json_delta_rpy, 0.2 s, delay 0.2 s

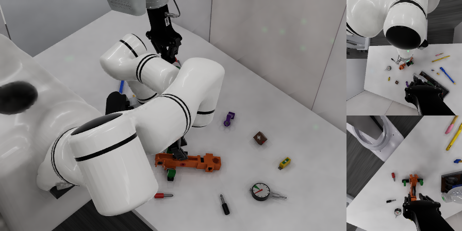R 326 -50 81, 26 -25 -93, 69 72 0, 38. L 382 51 275, 0 -26 -97, -7 96 -26, 7. Camera -194 -531 1012, 47 46 -75, 70 -71 0

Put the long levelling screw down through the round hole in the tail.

{"right": {"position": {"x": 0.3, "y": 0.1, "z": 1.1}, "rotation": {"roll": 0.0, "pitch": -0.1, "yaw": -0.1}}, "left": {"grip": 0.00}}
